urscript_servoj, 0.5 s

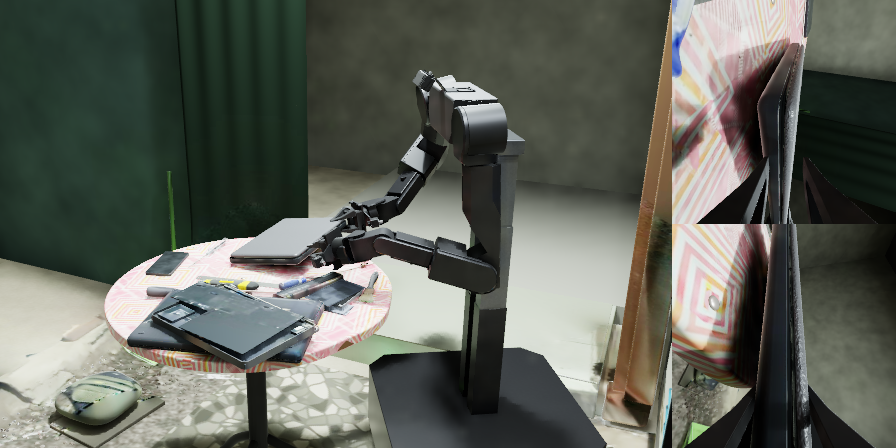R joints 14 51 42 -102 51 -28 14, 305 -229 52, 91 40 -12, 16 -7 98, 32. L joints -4 0 -14 108 85 32 -29, 392 15 73, 70 -65 -29, 28 -13 95, 27. Camera 524 1844 819, -10 -93 -34, -99 11 0
servoj([0.2376, 0.8859, 0.7331, -1.7785, 0.8930, -0.4921, 0.2466]) # right
rq_move(174) # right
servoj([-0.0698, 0.0046, -0.2500, 1.8819, 1.4778, 0.5514, -0.5114]) # left
rq_move(187) # left

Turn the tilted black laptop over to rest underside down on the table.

servoj([0.2357, 0.7729, 0.7204, -1.5597, 1.0868, -0.6620, 0.2380]) # right
rq_move(255) # right
servoj([-0.1172, 0.0313, -0.4100, 1.9435, 1.4346, 0.6820, -0.4352]) # left
rq_move(209) # left
